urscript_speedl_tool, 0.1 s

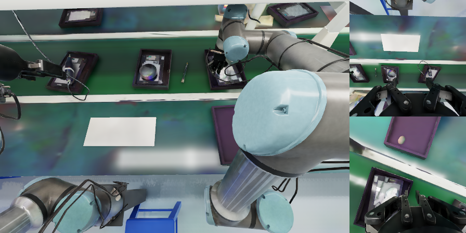R 206 632 541, 0 100 0, -92 0 -39, 28. L -380 353 293, -1 90 44, -100 0 -3, 87. Camera 753, -2 91 41, 100 2 0

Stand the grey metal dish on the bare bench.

speedl(in_tool([-0.119, 0.139, 0.013, 0.01, -0.03, 0.20]), a=5) # right
rq_move(174) # right
speedl(in_tool([0.000, 0.000, 0.000, 0.00, 0.00, 0.00]), a=5) # left
rq_move(0) # left
